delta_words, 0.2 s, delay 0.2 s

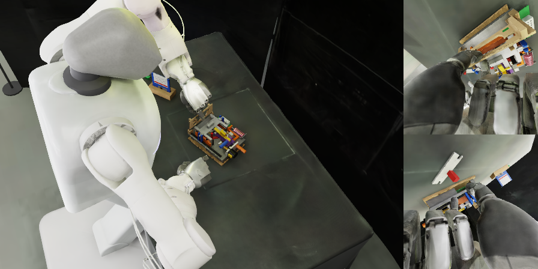R -15 1165 755, -9 75 66, -99 3 -16, 28, tips -49 -77 198, -46 -113 198, -27 -77 97, -8 -80 92, 11 -86 81. L -1 1116 940, 17 98 8, 81 -9 -58, 2, tips -41 88 189, -43 97 188, -27 78 98, -5 79 94, 13 85 84. Camera 1223, 1 80 61, 100 -1 0

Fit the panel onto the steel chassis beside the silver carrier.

R right 0 tipaway 0 open 1r500500500 L down 3 tipaway 0 close 2t500500500i500500500
